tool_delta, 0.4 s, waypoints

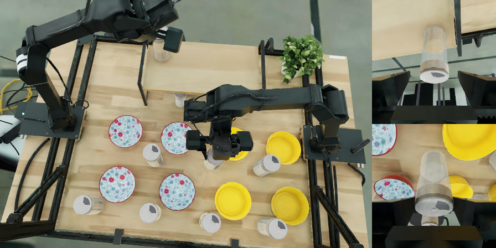R 104 778 161, -1 87 -50, 100 0 -2, 56. L -81 648 494, 18 84 51, -95 1 31, 79. Camera 926, 2 95 32, 100 -2 0

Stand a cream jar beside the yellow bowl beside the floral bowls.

R516500528493500488459 L488499539500500500497
